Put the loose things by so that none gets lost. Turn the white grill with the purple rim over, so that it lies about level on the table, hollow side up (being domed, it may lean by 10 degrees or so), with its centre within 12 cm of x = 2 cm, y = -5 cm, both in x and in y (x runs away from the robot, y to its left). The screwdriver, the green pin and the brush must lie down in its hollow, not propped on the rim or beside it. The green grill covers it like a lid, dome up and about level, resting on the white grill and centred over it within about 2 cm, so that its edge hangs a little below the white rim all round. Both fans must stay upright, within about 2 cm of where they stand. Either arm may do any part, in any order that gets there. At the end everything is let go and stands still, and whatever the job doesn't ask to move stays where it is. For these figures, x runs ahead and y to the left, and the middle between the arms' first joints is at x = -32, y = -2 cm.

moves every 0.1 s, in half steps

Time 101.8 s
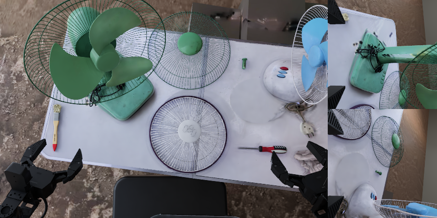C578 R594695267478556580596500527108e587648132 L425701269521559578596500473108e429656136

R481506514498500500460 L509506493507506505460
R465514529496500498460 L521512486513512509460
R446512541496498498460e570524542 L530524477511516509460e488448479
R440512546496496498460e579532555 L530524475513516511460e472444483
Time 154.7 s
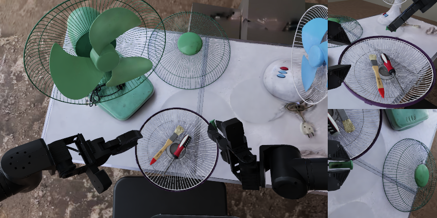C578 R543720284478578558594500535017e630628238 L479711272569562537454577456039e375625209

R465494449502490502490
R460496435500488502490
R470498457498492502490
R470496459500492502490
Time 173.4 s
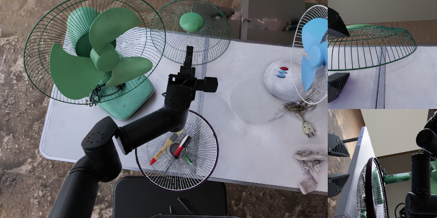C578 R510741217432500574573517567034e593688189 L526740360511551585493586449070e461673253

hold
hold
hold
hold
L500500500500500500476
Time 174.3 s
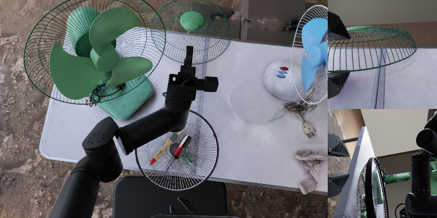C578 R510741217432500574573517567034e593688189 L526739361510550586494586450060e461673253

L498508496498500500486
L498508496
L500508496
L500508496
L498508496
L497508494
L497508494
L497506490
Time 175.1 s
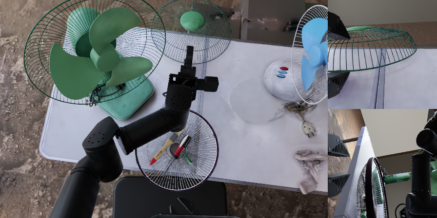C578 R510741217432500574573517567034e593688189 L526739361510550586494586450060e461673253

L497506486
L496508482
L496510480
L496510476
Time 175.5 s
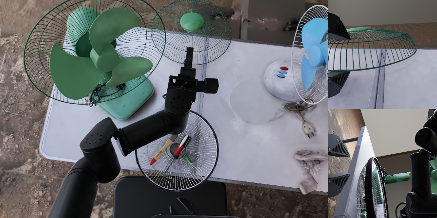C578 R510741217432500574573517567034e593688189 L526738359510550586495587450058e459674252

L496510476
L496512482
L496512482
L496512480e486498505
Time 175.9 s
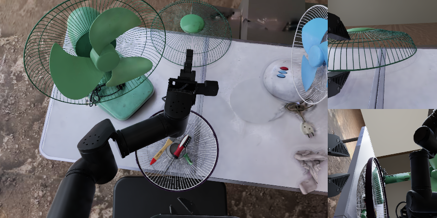C578 R510741217432500574573517567034e593688189 L526737357511550586495587451058e457675252

L496514480e486496505
L496512482
L494514480
L496514482
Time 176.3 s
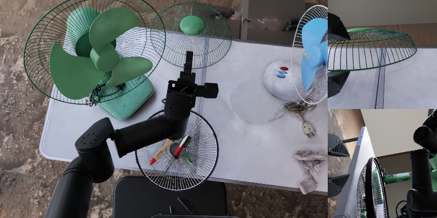C578 R510741217432500574573517567034e593688189 L525737355511549586495587451058e455675253

L497516486
L497516490
L497516490
L497516490
L497516490
L497516490
L497516490
L497516490
L497518494496502502514
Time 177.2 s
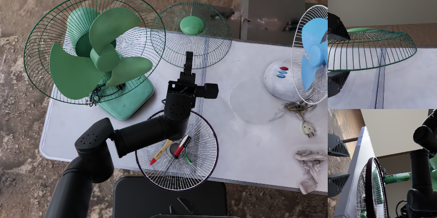C578 R510741217432500574573517567034e593688189 L525737354511550586494587450059e455675252

L498520496496502502506
L496514500
L501502506
L503498506
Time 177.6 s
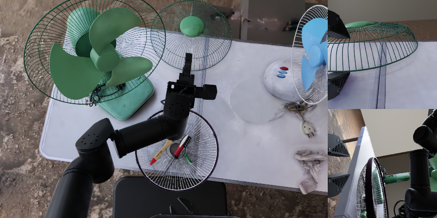C578 R510741217432500574573517567034e593688189 L525741354511552585493586449064e456675252

L502496504
L500496502
hold
L500496502
L500496502
L500496502
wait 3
L501498508500500500506
L501496512500500500506
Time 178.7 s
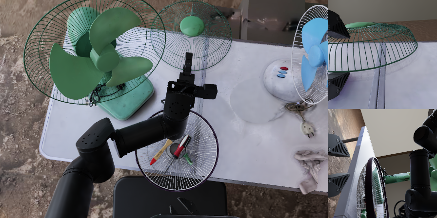C578 R510741217432500574573517567034e593688189 L525740354511551585493586449066e456675253

L501496512500500500505
L503498512
L503500512
L501500512
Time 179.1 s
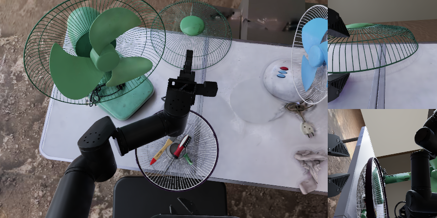C578 R510741217432500574573517567034e593688189 L525740357511552585493586449069e457674253

L501500512
L501498508
hold
hold
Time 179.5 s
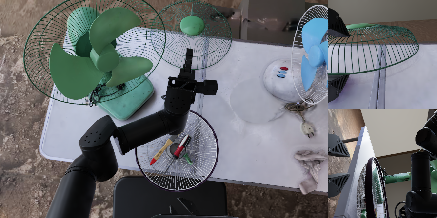C578 R510741217432500574573517567034e593688189 L525740358511552585493586449069e458673254

hold
L500500500500500500477
L500500500500500500477
L500504498498500500480
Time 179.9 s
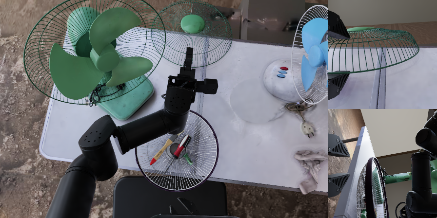C578 R510741217432500574573517567034e593688189 L526738359511550586493587450063e458673254

L499512494496500500484
L499512492496500500484
L499512492496500500484
L499512492
L499514492
L499514492
L499514492
L499514492
L499514492
L499512486
L498510482
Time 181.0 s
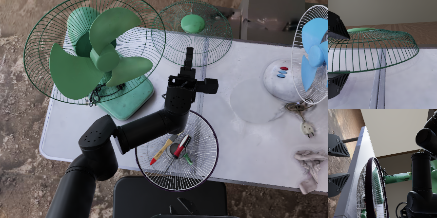C578 R510741217432500574573517567034e593688189 L526738359511550586494587450061e458673254

L498512478
L496516474496500500486
L495516470494500501487
L495516470494500503487
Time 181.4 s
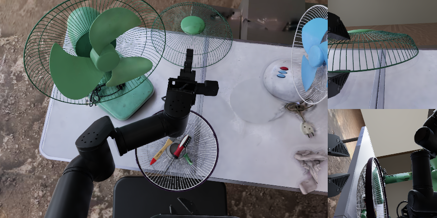C578 R510741217432500574573517567034e593688189 L525736356511550586494587451059e456674253

L495518468494500503490
L495518466494502503490
L495518464492502501490
L495520464492500501490
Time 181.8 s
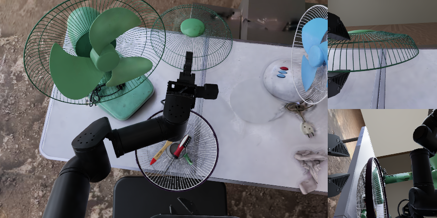C578 R510741217432500574573517567034e593688189 L525735353511550586494587450059e453674253

L496516460490502503490
L494514456488502503490e476494506
L496510454486504501490
L496508452486506501490
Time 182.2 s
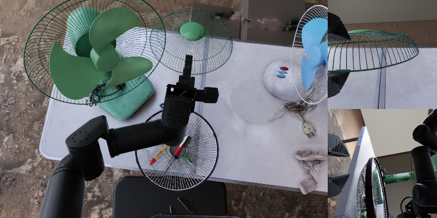C578 R510741217432500574573517567034e593688189 L524732347511553584494585448058e449673254

L495506450486506503490
L497504446486506503490
L499504444488508503490
L499502444488508505490
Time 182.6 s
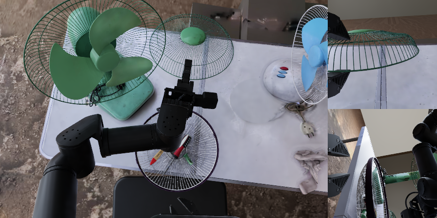C578 R510741217432500574573517567034e593688189 L523728340513556581491583444059e443671256

L499500444489508507490
L501498444490508505490
L499498444493508507490
L499498444493510511490
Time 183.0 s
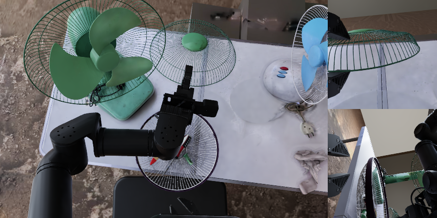C578 R510741217432500574573517567034e593688189 L523723332515559580486581443059e440668258

L501496444493510511490
L499496444493510513490
L497498444491510511490
L497500446489510511490e493484509
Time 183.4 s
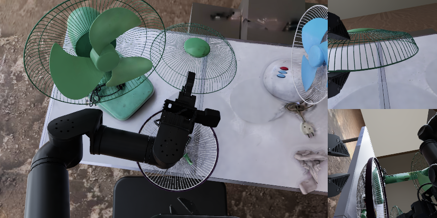C578 R510741217432500574573517567034e593688189 L523718324515561578478579443059e439662262

L493500446487508509490e493488507
L491504449485506507490
L493510465488504505490
L493516465490502501490
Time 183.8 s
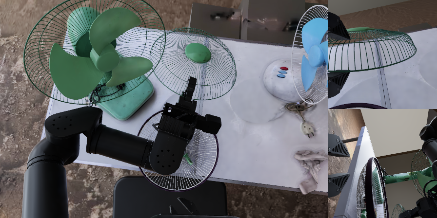C578 R510741217432500574573517567034e593688189 L523715318517564575474576440060e437660263

L490518461490502499490
L492518461492502501490
L493520465492502501490
L493522469492502501490
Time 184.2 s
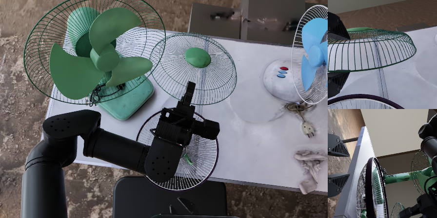C578 R510741217432500574573517567034e593688189 L522715314519565574475576439059e436661262

L493522472492502501490
L495520472492502501490
L493520472492502501490e492522483
L493520472492502501490e492524481
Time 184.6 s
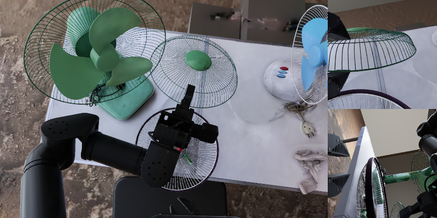C578 R510741217432500574573517567034e593688189 L522714311520565573476575439059e434663260

L494524480494500503490
L495520484498500502490
L495518486502500500490
L495516488e494520482
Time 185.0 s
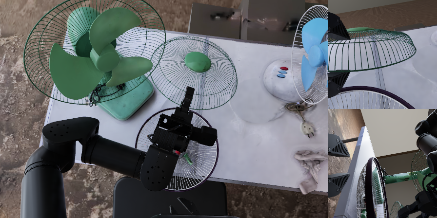C578 R510741217432500574573517567034e593688189 L521716310521564574476577440059e433665258

L495512490e495514486
L495510494
L495510494
L495510494
L495510494
L495510494
L495510494
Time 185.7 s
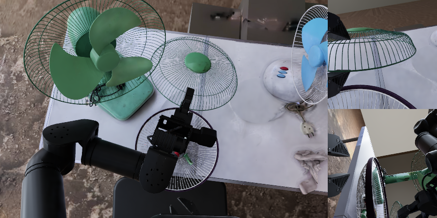C578 R510741217432500574573517567034e593688189 L521716309521564574476577441059e433667256

L498496502510500497514
L501480510525502492500
L505468514535502487500
L507466511533502485493e480552440
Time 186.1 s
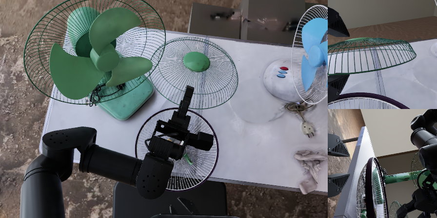C578 R510741217432500574573517567034e593688189 L522712311526549584481587455070e430672251

L507468509533502485490e479556430
L499472512533500485491
L499468508533500485500
L499466508533500483500
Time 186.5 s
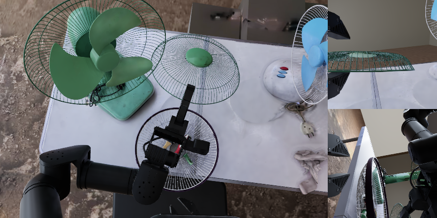C578 R510741217432500574573517567034e593688189 L523706312531524592490597478061e426681239

L498468504533502483500e486534435
L496468502533502485500e488530437
L497478488521504490500
L504482474510508495500
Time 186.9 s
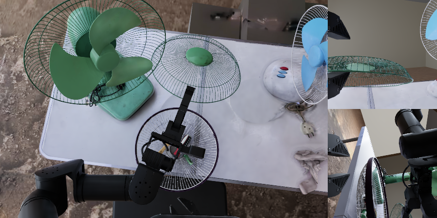C578 R510741217432500574573517567034e593688189 L523702311535506593498600494061e422685229

L512474457510514497500
L519468444512518497500
L520472438510520497500
L520468438510520495500
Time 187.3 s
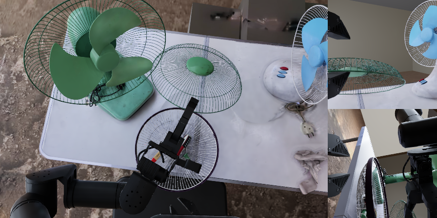C578 R510741217432500574573517567034e593688189 L526699300547501588499600499061e416683226

L518464438512522497500
L518458436512524497500
L516452438510526499500
L516446438512528499500
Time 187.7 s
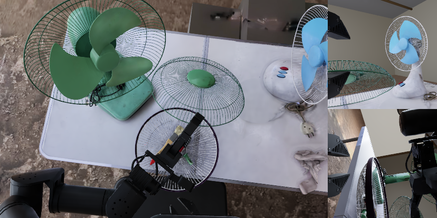C578 R510741217432500574573517567034e593688189 L529693286562497578499600505061e407677225

L504450439512528501500
L496456438512528501500
L484464437512528501500
L476472436512528501500
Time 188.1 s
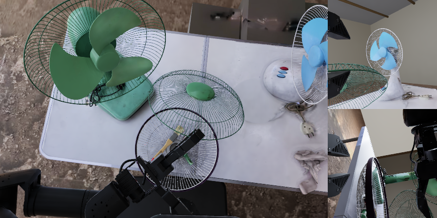C578 R510741217432500574573517567034e593688189 L528687274575494565499599511061e397669224

L483482463508516501500e462464479
L481486466508512499500e470472475
L471484450508514499500
L463494445504510500500
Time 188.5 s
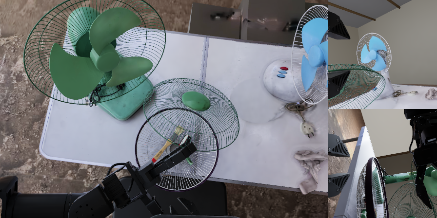C578 R510741217432500574573517567034e593688189 L522686263583493555498599515061e388659219

L465498447502504496500
L481500468
L481500474500502496500
L477496470
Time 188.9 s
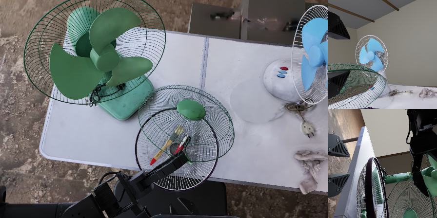C578 R510741217432500574573517567034e593688189 L516688256584492554500599515061e384655214

L477502468498502498500
L488496481
L493492485
L490492483
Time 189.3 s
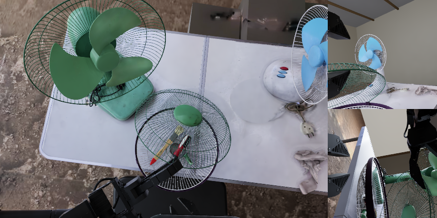C578 R510741217432500574573517567034e593688189 L513689252584493554500599513061e382652211

L488494483
L493494487
L495492490502500496500
L495492490
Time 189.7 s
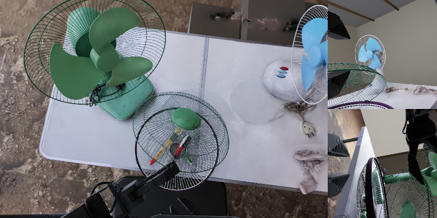C578 R510741217432500574573517567034e593688189 L511690250584493554500599512061e381650210

L493494491
L493494491
L495494492
L500494496
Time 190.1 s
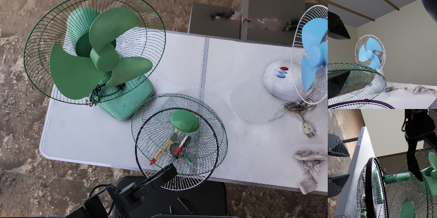C578 R510741217432500574573517567034e593688189 L510690248584493554500599512061e381649209

L502492498
L502490500
L502490500
L502490500
L502490500
L502490500
L502492500
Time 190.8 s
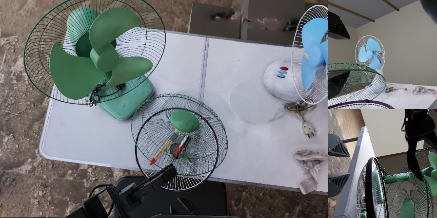C578 R510741217432500574573517567034e593688189 L510690248584492554501599513061e381649209

L500496500
hold
hold
hold
hold
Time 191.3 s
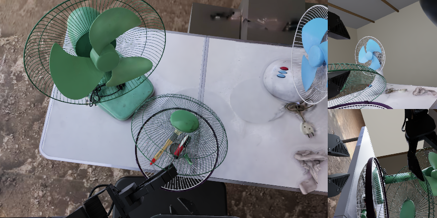C578 R510741217432500574573517567034e593688189 L510689248584492554501599513061e381649209

R492494527500510500467
R485488554500520500467
R489488555500518502476
R496492547500514502495
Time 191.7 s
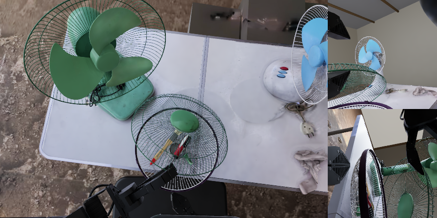C578 R508740226440501580579517559000e593688190 L510689248584491554502599513061e381649209

R501492536500508500500 L500504496498500498500
R498486524 L499508494
R501478510 L497512490496500500500
R500470502 L497514488494500501500
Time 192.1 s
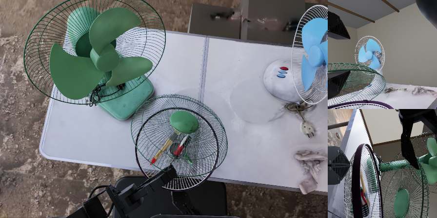C578 R508737230443501582581517557000e596687191 L509691247584492554502599512061e381649209

R501466506e535484491 L497516484494500499500
R501466512e533484491 L494520482
R506468518 L496522482494500499500
R504468518 L496522482492500499500
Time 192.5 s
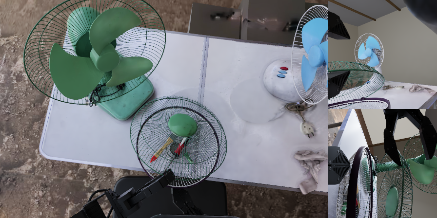C578 R509730231442501582581517557000e602684190 L508694244583493555503600509061e381650208

R503470516 L496520480494502499500
R502470518 L496520480494502501500
R501476516 L496520482494500501500
R501482512 L496520482494500499500
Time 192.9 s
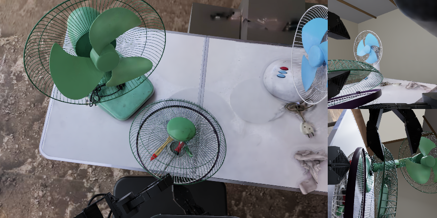C578 R509726234442501582581517557000e606682191 L507697241584494554503600506061e381650207

R501490508 L497528484490500505500
R501494506 L499534486485498511500
R500498504 L499534486487498511500
R500498504 L499534486491500511500
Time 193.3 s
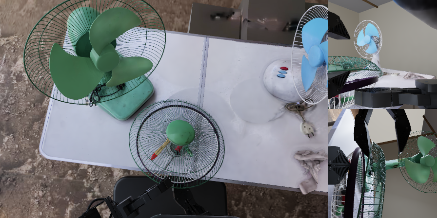C578 R509725234442501582581517557000e607681192 L506704238583503555497600498061e381651206

R498498504 L499536488491500513500
R498498504 L499536488491500511500
R498502500 L481532486493498509500
R498506496 L462532483493498511500
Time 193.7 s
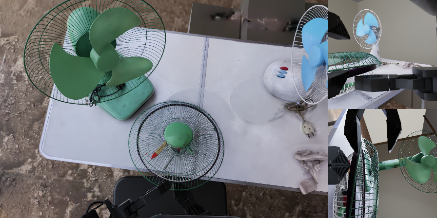C578 R509726234442501582581517557000e607681192 L504711236582513555489599493061e381651206

R497512494 L468538483495498507500
R497518492 L486540483
R497524488 L497544486
R497528484 L497544492
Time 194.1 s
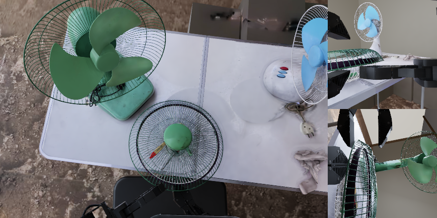C578 R509730232442501582581517557000e603683191 L501719234582515555488599491061e381652205

R497532484 L500544498
R497534486 L502544500
R495540486500498500500e460516482 L502542500e511524493
R495546484e452518480 L500542498e511522491
